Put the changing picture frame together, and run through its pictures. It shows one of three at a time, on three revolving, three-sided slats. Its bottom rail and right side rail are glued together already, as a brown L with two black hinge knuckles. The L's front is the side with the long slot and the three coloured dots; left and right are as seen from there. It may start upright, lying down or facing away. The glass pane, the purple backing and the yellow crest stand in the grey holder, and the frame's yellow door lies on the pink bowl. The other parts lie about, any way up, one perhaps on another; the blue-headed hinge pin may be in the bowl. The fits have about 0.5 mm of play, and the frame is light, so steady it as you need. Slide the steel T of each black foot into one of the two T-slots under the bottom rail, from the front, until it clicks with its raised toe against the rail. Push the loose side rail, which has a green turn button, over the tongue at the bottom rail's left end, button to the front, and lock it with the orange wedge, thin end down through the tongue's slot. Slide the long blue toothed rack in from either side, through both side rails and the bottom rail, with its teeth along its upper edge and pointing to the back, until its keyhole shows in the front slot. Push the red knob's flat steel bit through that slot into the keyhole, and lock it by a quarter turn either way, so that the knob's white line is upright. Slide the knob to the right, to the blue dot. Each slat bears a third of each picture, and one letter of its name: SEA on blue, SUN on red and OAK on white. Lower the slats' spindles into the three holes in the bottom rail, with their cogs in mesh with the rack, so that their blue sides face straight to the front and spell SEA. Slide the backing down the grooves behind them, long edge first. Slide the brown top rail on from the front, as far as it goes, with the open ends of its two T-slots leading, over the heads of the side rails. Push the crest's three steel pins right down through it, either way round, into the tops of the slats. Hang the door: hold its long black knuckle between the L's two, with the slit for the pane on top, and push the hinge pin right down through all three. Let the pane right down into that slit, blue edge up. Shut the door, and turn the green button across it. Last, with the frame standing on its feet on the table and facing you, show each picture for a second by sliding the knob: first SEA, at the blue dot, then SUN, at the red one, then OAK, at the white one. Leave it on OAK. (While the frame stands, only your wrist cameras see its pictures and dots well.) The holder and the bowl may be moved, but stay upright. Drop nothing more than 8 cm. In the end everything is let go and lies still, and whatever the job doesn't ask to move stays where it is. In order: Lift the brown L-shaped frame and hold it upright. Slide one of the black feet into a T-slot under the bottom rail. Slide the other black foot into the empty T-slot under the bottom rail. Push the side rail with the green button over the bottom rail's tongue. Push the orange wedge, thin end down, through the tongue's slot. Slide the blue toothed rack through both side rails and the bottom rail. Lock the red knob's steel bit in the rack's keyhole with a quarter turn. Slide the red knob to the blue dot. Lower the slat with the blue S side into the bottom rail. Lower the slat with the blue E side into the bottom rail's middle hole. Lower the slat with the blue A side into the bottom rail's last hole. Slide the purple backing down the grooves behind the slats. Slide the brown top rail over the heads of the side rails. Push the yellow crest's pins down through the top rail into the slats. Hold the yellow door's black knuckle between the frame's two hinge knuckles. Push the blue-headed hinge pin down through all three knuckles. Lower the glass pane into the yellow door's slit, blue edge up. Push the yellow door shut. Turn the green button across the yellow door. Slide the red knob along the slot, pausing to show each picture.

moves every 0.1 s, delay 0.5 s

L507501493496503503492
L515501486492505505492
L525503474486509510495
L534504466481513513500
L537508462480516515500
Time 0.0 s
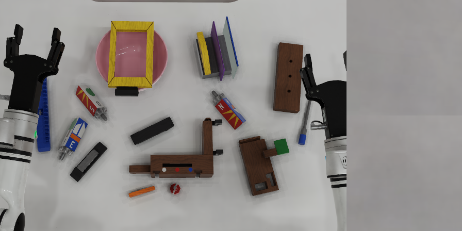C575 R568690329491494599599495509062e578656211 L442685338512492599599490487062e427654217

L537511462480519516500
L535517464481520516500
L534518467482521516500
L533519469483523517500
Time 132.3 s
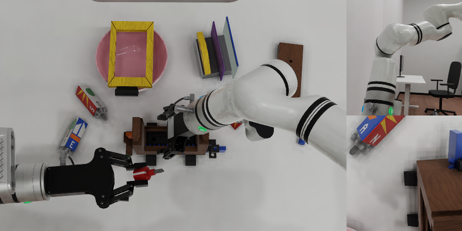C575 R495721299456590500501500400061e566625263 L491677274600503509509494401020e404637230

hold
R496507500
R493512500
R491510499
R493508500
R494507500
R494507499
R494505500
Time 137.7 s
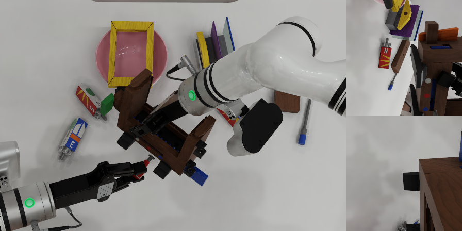C575 R488693298446584496443460428052e572611268 L489686277589532532521408533020e389621224

hold
hold
hold
L501500499
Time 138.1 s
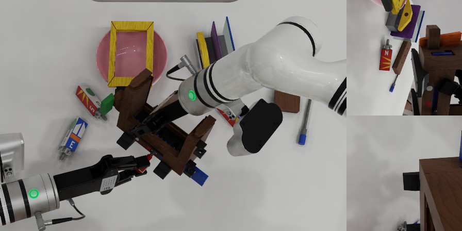C575 R488693298446584496443460428052e572611268 L490687279589533530523408533020e391621227

L502500499
L503501501
L503502503
L503502504
L502503504
L501502502
hold
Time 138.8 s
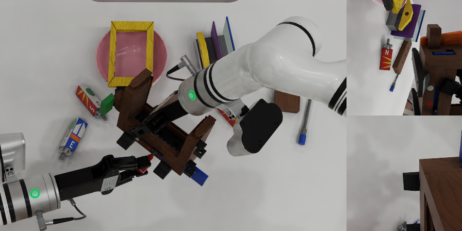C575 R488693298446584496443460428052e572611268 L491688279589533530523408533020e391622227

R498500499
R498500499
R498500499
hold
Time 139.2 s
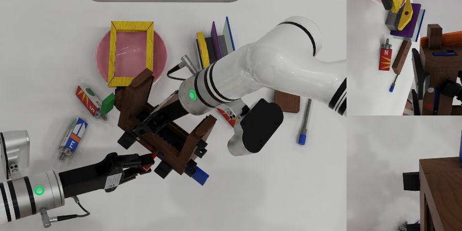C575 R489693299447584496443461428052e572611268 L492688280590533530523408533020e392622228

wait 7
L499499499
L497498497
L497498498501499501490
L499499499502498501490
R502500502 L500500501
R502500501 L501500502
R502500501 L501500503
L501501503
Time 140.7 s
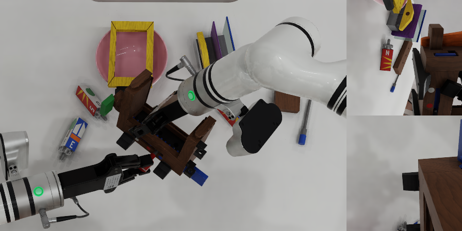C575 R488693298446584496443460428052e572612268 L492688280589533530523408533020e391622228

L501501503502501502490
L500500502503502504490
L500500501504503505490
L499500501504502505490
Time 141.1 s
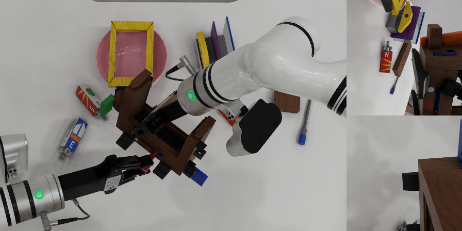C575 R488693298446584496443460428052e572612268 L492688280589533532523408532020e391623226

L499500501499499499490
L499500501495496493490
L500500501493495491490
L500501502493495492490
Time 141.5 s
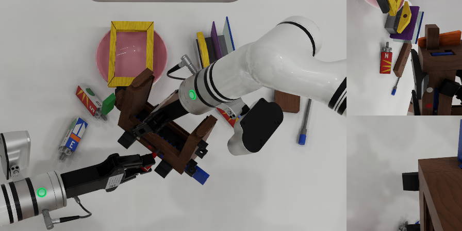C575 R489693299447584497443461428052e572611268 L492689280588535531527408529020e391622227

L500501502498498497490
L499500501502501502490
L499500502503502505490
L499500502504502505490
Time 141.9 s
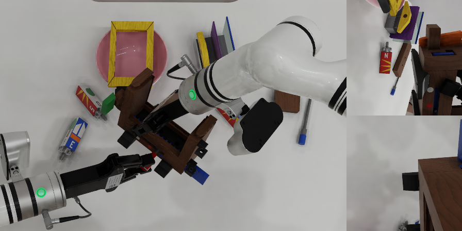C575 R489693299447584497443461428052e572611268 L492689280589533532523408532020e391623227

L499500502502501503490e499499499
L499500502
R498500499 L499500502
hold
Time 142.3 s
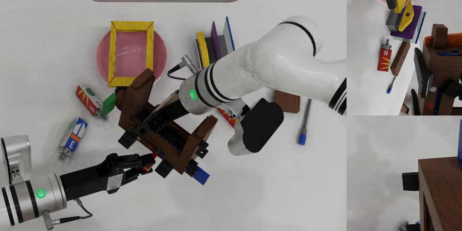C575 R489693299447585497442461428052e572611268 L492689280589531532520408535020e392625226

hold
hold
hold
hold
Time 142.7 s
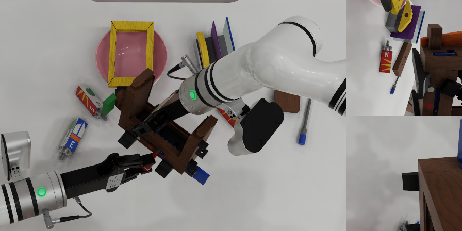C575 R489693299447584497442461428052e572611268 L492689280589534531524408532020e391623226

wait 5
L498499500
L496498498
L496498498500499498490
L498499500499499497490
R502501502 L499500502499499496490
R502501502 L499500502498499496490
R502500502 L499499502498499496490
R501500501 L499499501499499496490
